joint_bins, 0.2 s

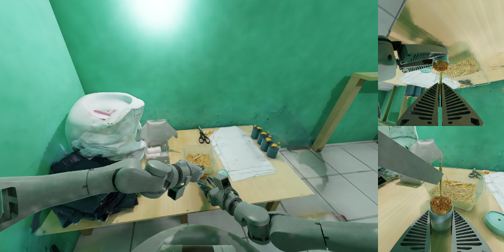R joints -17 -56 -89 -108 56 9 -33, 533 -43 30, 79 42 -44, 47 -88 0, 48. L joints 5 54 77 -127 102 -25 -40, 528 -32 127, 65 -46 -60, 57 82 0, 4. Base. Camera 37 27 678, 84 0 -54, 0 -100 0

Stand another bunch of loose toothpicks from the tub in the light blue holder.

128 128 128 128 128 128 128 97 130 127 129 131 133 130 130 2 128 128 128
